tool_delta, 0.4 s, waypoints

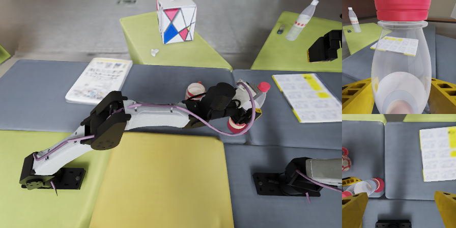R 436 255 344, 1 89 45, 100 0 -2, 94. L 287 423 319, 94 17 31, 32 -3 -95, 65. Camera 573, -1 84 55, 100 1 0

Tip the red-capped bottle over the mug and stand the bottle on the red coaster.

R500500500 L507507503499506504459
